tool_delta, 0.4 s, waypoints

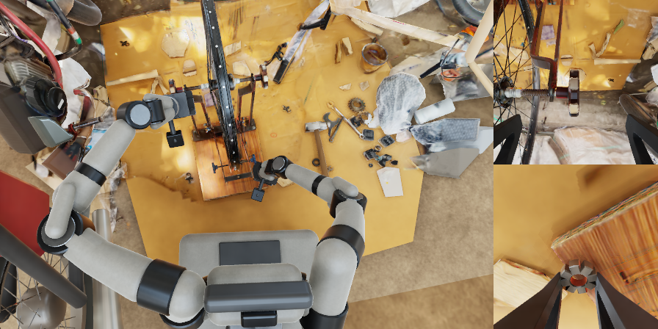R 85 1324 397, 4 100 6, -94 2 33, 27. L -211 913 495, -9 85 52, -98 1 -19, 89. Camera 1359, 1 95 32, 100 -1 0

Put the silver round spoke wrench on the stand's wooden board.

R507508509499501493489 L500500500500500500501
